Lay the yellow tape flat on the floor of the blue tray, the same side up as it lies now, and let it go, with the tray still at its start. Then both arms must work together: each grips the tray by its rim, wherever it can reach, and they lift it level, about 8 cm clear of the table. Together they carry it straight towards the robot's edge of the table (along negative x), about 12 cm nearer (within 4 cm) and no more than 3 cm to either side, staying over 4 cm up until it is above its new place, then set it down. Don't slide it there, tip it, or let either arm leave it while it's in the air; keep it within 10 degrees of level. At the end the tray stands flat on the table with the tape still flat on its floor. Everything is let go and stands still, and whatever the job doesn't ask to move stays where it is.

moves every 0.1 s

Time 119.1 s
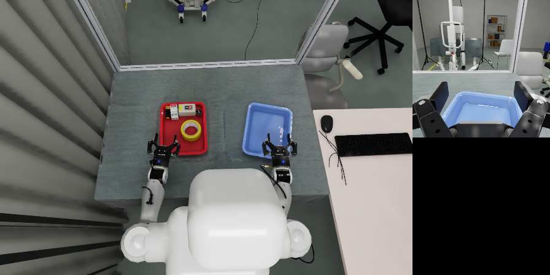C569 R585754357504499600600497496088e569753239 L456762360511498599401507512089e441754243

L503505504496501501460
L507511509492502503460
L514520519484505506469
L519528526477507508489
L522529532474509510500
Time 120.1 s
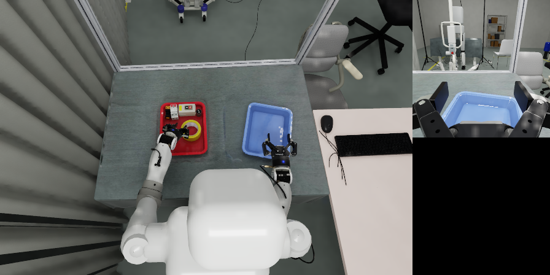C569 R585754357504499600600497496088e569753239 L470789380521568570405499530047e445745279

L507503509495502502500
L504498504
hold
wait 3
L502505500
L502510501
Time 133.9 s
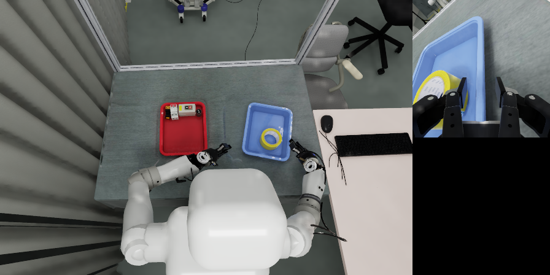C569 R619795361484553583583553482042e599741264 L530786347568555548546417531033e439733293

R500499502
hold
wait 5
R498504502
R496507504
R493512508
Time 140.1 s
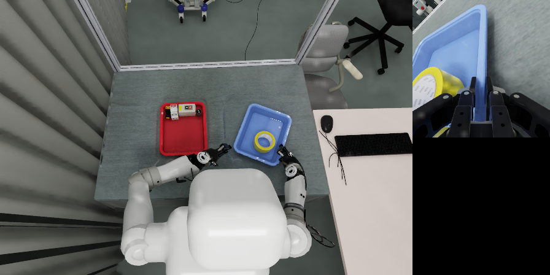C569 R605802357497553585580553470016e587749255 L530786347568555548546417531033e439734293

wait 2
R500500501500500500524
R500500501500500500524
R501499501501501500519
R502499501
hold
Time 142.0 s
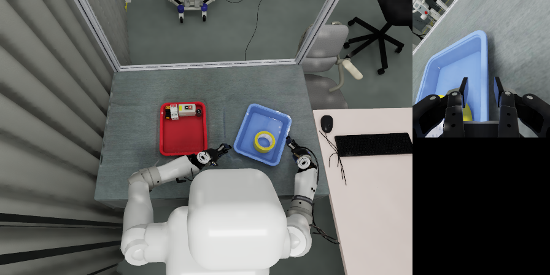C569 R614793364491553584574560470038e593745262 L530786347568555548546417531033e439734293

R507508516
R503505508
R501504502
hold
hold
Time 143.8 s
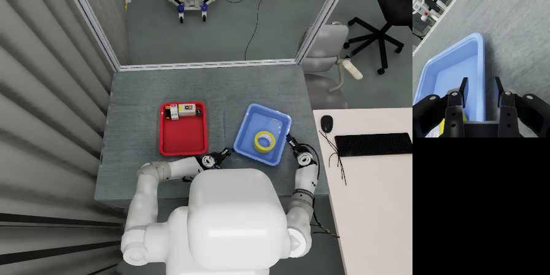C569 R615795368491553584573561470038e594742269 L535797347567555549547417529033e450730299

R496507506 L509507507
R493512510 L516511508
R490515513 L519515510
R490512512 L517512508
R492508510 L513508504
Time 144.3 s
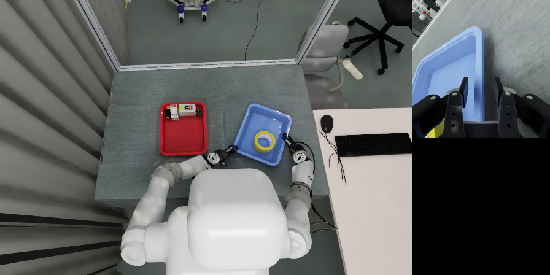C569 R612801372491553584573561470038e592739277 L542803352567555549547417529033e462731297

R495504505500500501462 L507504501500500500467
R497500502500500501462 L503501499500500500467
R498501500500500501475 L501500500500500500481
R498501500500500500486 L499501499500500500487
R498501500500500500486 L499501499500500500487
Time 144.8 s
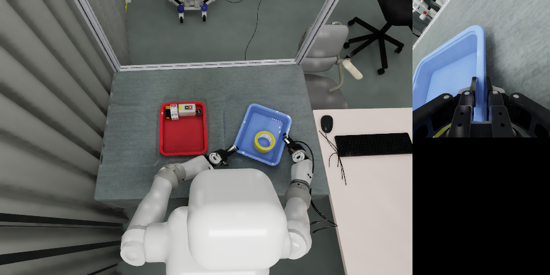C569 R612802373491553584573561470015e592738280 L543803352568555549547416528014e465732296

R498501500500500501486 L500501499500501500487
hold
hold
hold
hold
R500497500 L500497499
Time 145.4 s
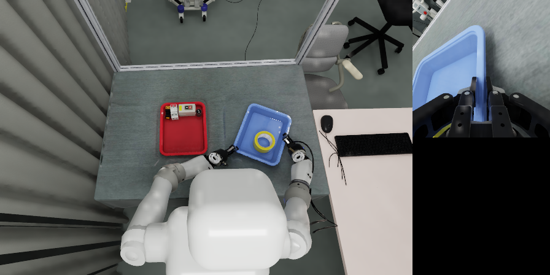C569 R611802373490553584573561470015e592739279 L543803352568555549547416528014e465731297

R500493500 L501493499
R501483500 L502483501
R502475501502501500490 L502475502
R502470501 L502470503501500500490
R502469501 L503468502
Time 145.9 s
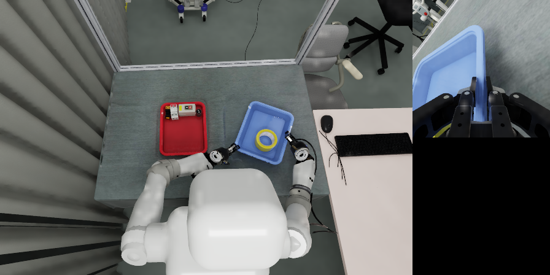C569 R612792373491554584573561469015e592742272 L544794352567556549548417528014e459728300

R502469502 L503468503
R502471501 L503470502
R502479501 L503478502
R502485501 L503484502
R501492501 L502491501
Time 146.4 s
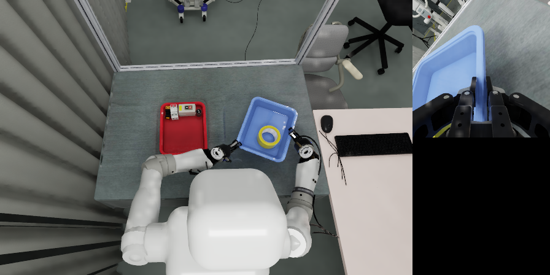C569 R613782373491553584573562469015e593743268 L544784352567556549548417528014e454723304

R501496501 L501495502
R500498501 L501497501
R500498501 L501497501
R500498501 L501497501
R500498501 L502497501
R500498501 L501497501
R500498501 L501497501
L501498501
L501498501
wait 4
R500500494 L501500495
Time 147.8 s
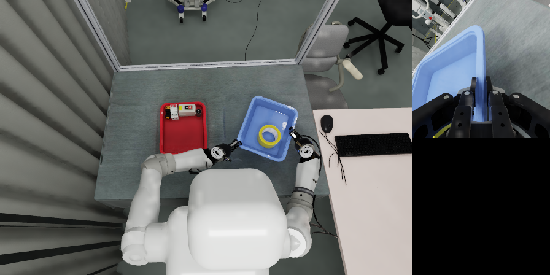C569 R613781373491552585572562470015e594743268 L544783352567555549548417528014e454723304

R501500489 L501500489
R501503477 L501501477
R501504467 L501502468
R501505459 L502504460
R501506456 L501504457
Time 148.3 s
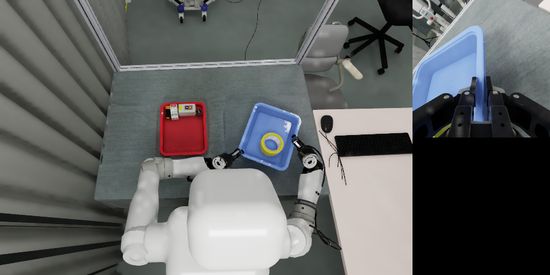C569 R615780360491551585573562471015e594745255 L546782339568554550547416528014e451726302

R501507458 L501504459
R501506462 L501504462
R500512472 L501511472
R500519480 L500518481
R499527490 L500526490
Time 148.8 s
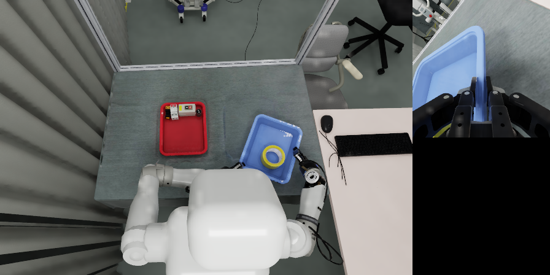C569 R616785346491552585573562470015e593747243 L547787325568554549547416528014e451731297

R499532496 L500531495
R498533499 L499534498
R498532499 L499534498
R497528499 L498529497
R497523500 L498524498
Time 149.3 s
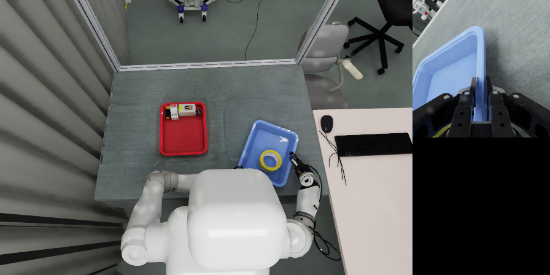C569 R616799345491552585573562470015e592747246 L547800325568554549547416528014e455736293

R498514500 L498515498
R498507500 L499509498e501507491
R498503500 L499505498e500506493
R497503500 L498504497
R497503499 L498504498
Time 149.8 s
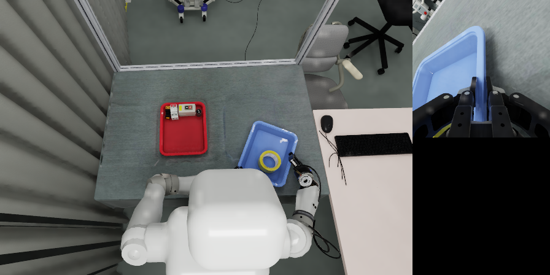C569 R616802345491552585572562470015e592747248 L547803325568554549547416528014e456738290

R497503499 L498504498
R498503499 L498504497
R498503499 L498503498
R498503499 L498503498
R498503499 L498503498
R498503499500499500525 L499503498500500501519
R498503499500499500525 L499503498500500501519
R499502498499500500520 L499502498500500501516
hold
R501501499
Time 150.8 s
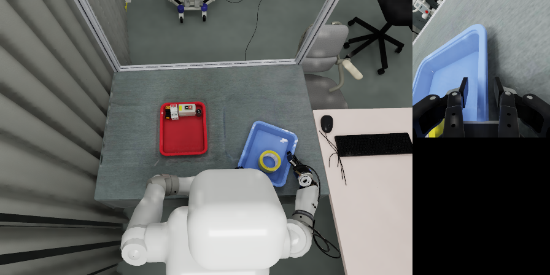C569 R615802346490552585573562471039e592747248 L547804324568555549548417528032e456739290

R501502498
hold
R503496497 L495496498
R505492493 L491493495
R510483488 L483486492
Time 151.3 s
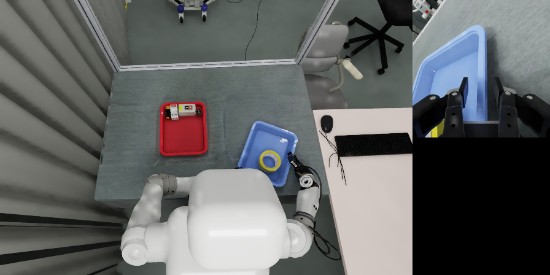C569 R616801344490552585573562471039e592747247 L546803323568555549548417528032e454738290

R513476484 L478479488
R516470484 L477473489
R517467486 L478469491
R515473491 L485474495
R511481494 L490481499
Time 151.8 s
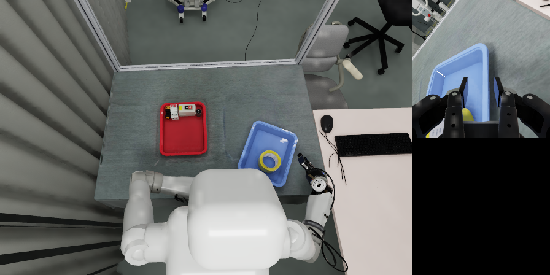C569 R623786338490552585573562471039e597745237 L536789317567555549548417527032e440734293

R505491497 L495490500
R502497499 L498497501
hold
hold
hold
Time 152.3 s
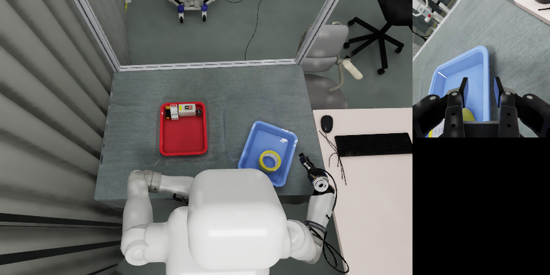C569 R624784337490552585573562471039e597744236 L535787317567555549548417527032e438733293

hold
hold
hold
hold
hold
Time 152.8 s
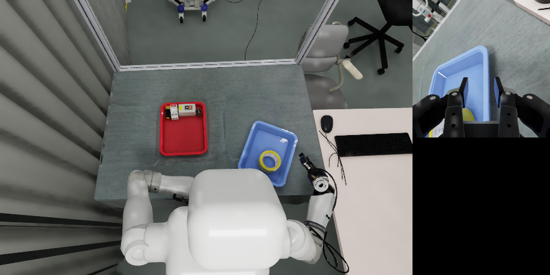C569 R624784337490552585573562470039e597744236 L535787317567555549548417527032e438733293

hold
hold
hold
hold
hold
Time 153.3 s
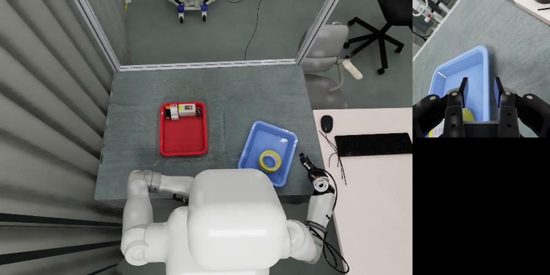C569 R624784337490552585573562470039e597744236 L535787317567555549548417527032e438733293

done
